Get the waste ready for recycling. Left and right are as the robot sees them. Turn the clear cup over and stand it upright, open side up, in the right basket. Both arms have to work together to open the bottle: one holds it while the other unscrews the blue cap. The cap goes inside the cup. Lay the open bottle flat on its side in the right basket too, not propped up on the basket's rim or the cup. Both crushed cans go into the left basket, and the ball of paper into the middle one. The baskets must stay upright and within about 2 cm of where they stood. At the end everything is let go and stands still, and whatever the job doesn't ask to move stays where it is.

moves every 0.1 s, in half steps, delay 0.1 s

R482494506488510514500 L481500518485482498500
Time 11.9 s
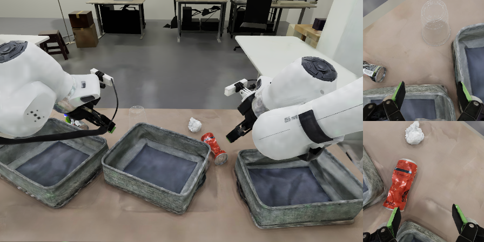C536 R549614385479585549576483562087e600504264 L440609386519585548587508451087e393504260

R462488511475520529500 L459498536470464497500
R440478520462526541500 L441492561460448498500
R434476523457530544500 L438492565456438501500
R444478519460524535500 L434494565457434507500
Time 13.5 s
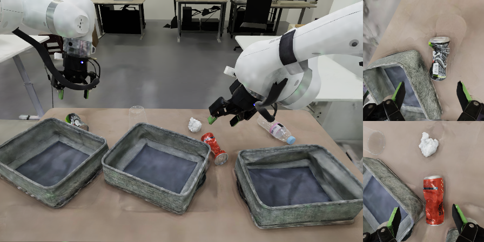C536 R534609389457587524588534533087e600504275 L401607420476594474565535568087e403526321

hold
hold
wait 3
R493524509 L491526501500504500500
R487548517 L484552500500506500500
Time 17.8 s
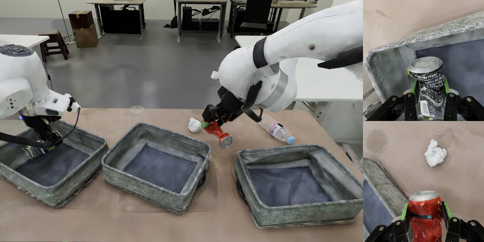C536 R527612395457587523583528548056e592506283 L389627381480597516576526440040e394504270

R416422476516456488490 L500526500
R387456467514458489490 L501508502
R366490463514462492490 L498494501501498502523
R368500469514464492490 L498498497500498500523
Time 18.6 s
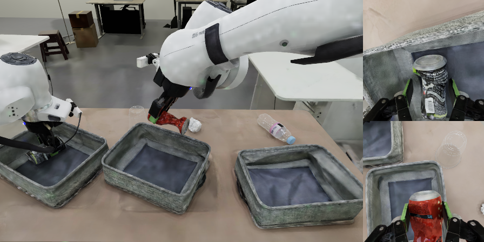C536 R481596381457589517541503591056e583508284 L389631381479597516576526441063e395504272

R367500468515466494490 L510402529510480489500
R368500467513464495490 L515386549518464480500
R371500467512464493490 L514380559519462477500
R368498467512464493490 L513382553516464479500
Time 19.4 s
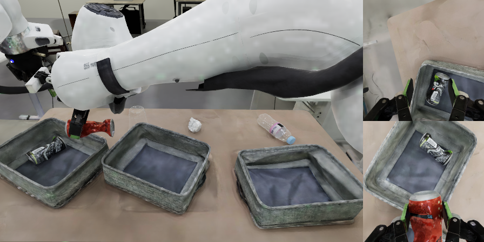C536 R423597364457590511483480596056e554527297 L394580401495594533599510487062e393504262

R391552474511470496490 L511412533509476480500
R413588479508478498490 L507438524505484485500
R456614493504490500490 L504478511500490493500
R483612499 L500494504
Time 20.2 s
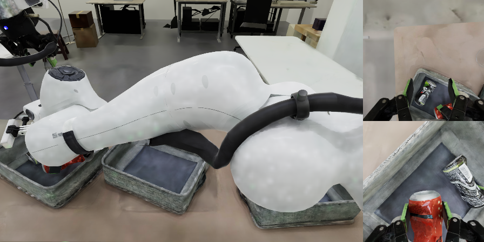C536 R405627359457590509467475591056e538547302 L395566407500593537600500501062e393504263

R497526499
R497508499
R499494498500500500522
R501498497500500500522
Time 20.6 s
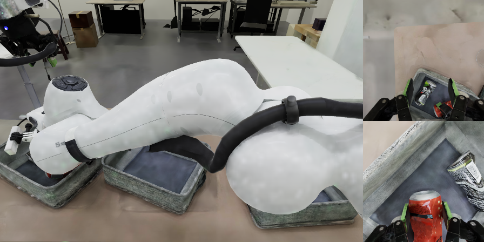C536 R405632360457590510467474591056e537549303 L395567407500593537600500501062e394504263

R501500497500500500522
R501500497500500500515
R499500498500500500507
hold
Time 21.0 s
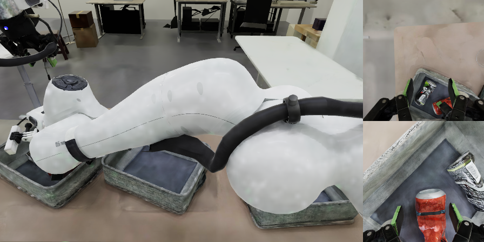C536 R405631359457590510467474591078e537548303 L395567407500593537600500501062e394504263

hold
R503472501
R508444502
R536406509493512497500
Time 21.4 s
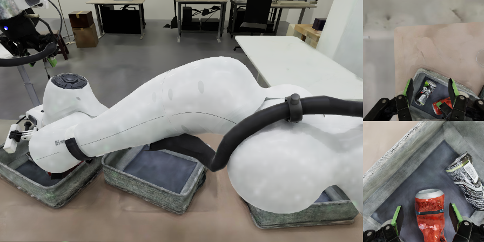C536 R405628360456589510467474591078e539546302 L395567407500593537600500501062e394504263

R559394514490522494500
R592408525490526494509
R609430526488530496509
R626468532488528496507
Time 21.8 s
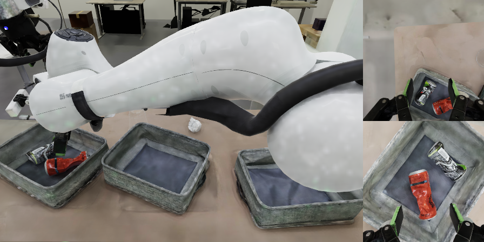C536 R419608364461591511482481597084e548533300 L395567407500593537600500501062e394504263

R632484533491524496500
R633500532492524498500 L527510502498504501525
R632502533492526498500 L554520505497510502525
R631502532492526498500 L595536511495516503523
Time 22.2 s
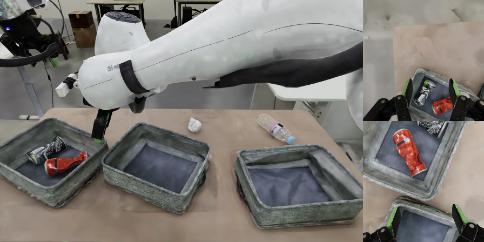C536 R447604372466593511502488599087e563519296 L399568407500593536600500499069e394504264

R630498534492526498500 L611544515495520503513
R632500533493526497500 L623546515495522503500
R630500534493526497500 L623546515493522504500
R629500533492526498500 L621544516493522504500
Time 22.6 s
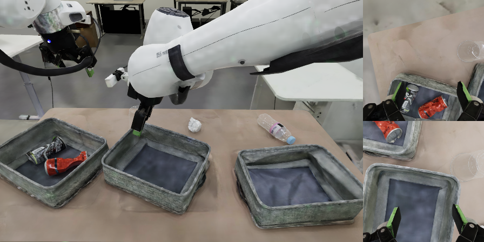C536 R475604380471595513521493597087e576512291 L423577408503595532598503483087e397504271

R629500533492526498500 L624546517494522501500
R632500533493526497500 L624546517494522501500
R629500533493526497500 L623546515494524501500
R630500534493526497500 L626544516494524501500
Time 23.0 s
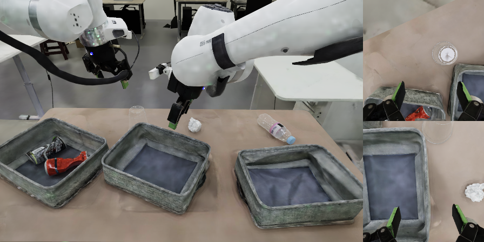C536 R503604388475596513541498591087e585508286 L449587411506596527594503466087e402506283

R629498537495526496500 L624544517494522501500
R628498535495526496500 L624544517495524503500
R627498534496526498500 L626546516495524503500
R630500534496526498500 L624546517494524501500
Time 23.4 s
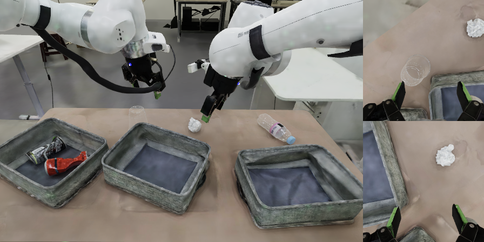C536 R531604396480597514558500581087e592506284 L476597413510597522586503450087e411512298

R630500534496526498500 L624544517496524500500
R628500535495526496500 L620542517496522500500
R629500537496526498500 L618542514496522500500
R627504538496526498500 L589532512496516500500
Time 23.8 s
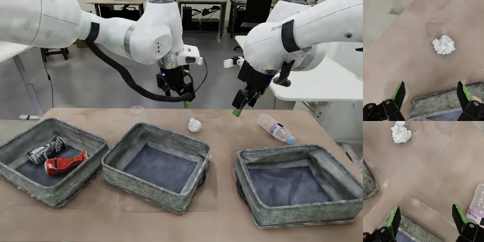C536 R559604403485598515573501568087e597506283 L502607416513598517576501435087e421523311

R626512539496526498500 L563522512496512500500
R621520539498526497500 L525506506498506501500
R616526538498526497500 L505498501
R587522529498520497500 L497500499
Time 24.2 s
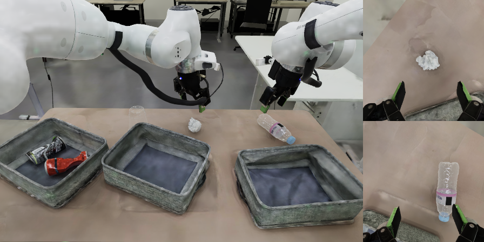C536 R586607411490598515586501551087e599507287 L513611417514598514571500430087e427531318

R560518522499514498500
R521506511
R505502504
R497498502
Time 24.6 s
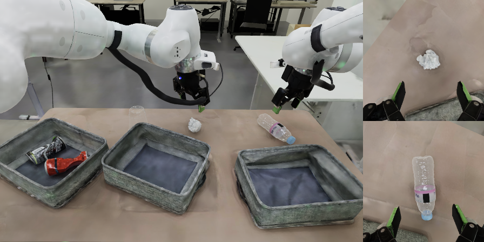C536 R597611414493599515590500544087e599508291 L513611417514598514572500430087e427531317

hold
hold
hold
hold
hold
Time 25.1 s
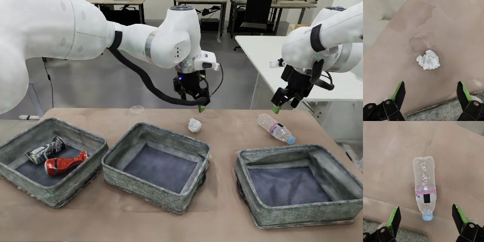C536 R597610414492599515590500544087e599508291 L513611417514598514572500430087e427531318

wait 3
R497526507 L503526510
R493554511 L509550518
R491584520 L515580529
R490592522 L517588529
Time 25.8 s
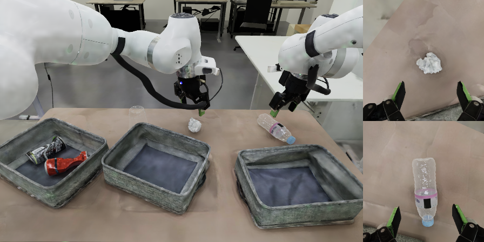C536 R596618416492599515590500544087e598509295 L514619419514598514572500430087e429535320

R493576516 L511574519
R496562509 L506560510
R498546504 L503544505
R498542504 L502540503
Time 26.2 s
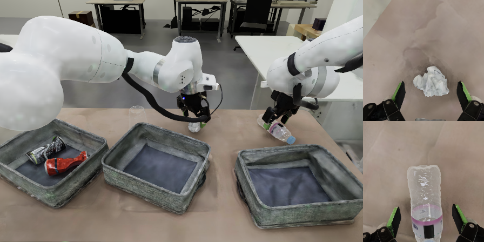C536 R595633418492599515590500544087e595513304 L516634423514598514571500430087e432543325

R499524503500500500460 L504522502500500500460
R499506503500500500460 L501504502500498500460
R500496500500500500460 L500492500500498500460
R501498497500500500460 L499498498500500500460
